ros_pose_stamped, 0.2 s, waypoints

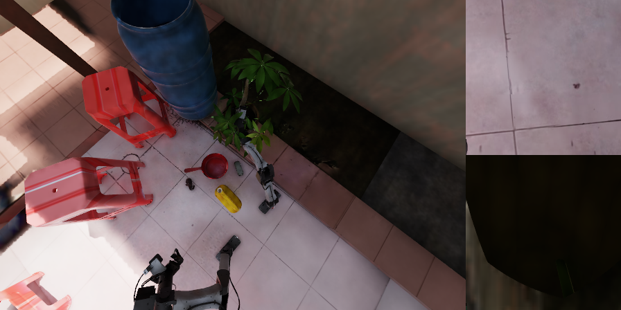R 600 -518 311, 58 -81 -10, -81 -59 1, 37. L 270 390 313, 47 0 -88, -1 -100 0, 98. Camera 283 -108 1137, 16 -16 -97, -72 -70 0
right_pose: {position: {x: 0.6001, y: -0.5178, z: 0.3114}, orientation: {x: 0.662, y: -0.335, z: 0.596, w: 0.307}}
right_gripper: {position: 0.0371}
left_pose: {position: {x: 0.2696, y: 0.3902, z: 0.3128}, orientation: {x: -0.970, y: 0.005, z: -0.243, w: 0.000}}
left_gripper: {position: 0.0981}

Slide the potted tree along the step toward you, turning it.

right_pose: {position: {x: 0.5602, y: -0.5405, z: 0.3247}, orientation: {x: 0.677, y: -0.302, z: 0.608, w: 0.284}}
right_gripper: {position: 0.0000}
left_pose: {position: {x: 0.2697, y: 0.3902, z: 0.3130}, orientation: {x: -0.970, y: 0.005, z: -0.244, w: 0.000}}
left_gripper: {position: 0.0982}
